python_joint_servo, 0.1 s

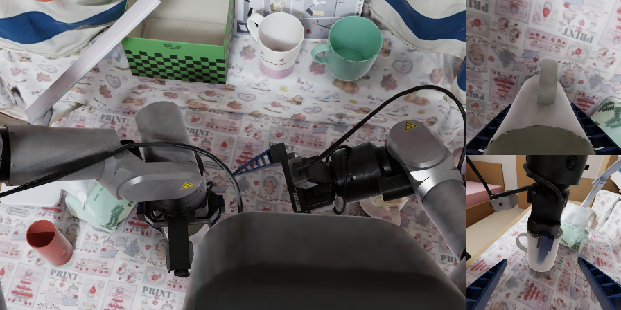R joints -51 -30 50 -40 45 -79 -32, 363 10 140, -22 93 -28, 96 26 11, 100. L joints -79 45 -90 -96 -99 -63 13, 342 114 74, -6 -3 -100, -14 99 -2, 82. Camera 24 14 1040, 43 2 -90, 5 -100 0
right.servo_j([-0.891, -0.528, 0.866, -0.697, 0.778, -1.377, -0.556])
right.gripper.move(0.100)
left.servo_j([-1.376, 0.792, -1.579, -1.667, -1.721, -1.105, 0.220])
left.gripper.move(0.082)

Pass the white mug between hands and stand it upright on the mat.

right.gripper.move(0.101)
left.servo_j([-1.386, 0.790, -1.594, -1.662, -1.715, -1.107, 0.217])
left.gripper.move(0.042)
